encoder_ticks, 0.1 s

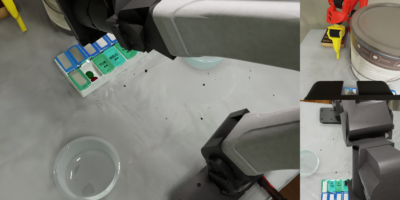R joints 10 68 34 0 6 4, 333 42 116, 84 4 -54, 4 -100 -1, 0. Camera -21 186 558, 34 -29 -89, -64 -76 0
2157,2816,2439,2046,2112,2098,0

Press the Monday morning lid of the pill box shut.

2218,2860,2469,1964,2166,2154,0
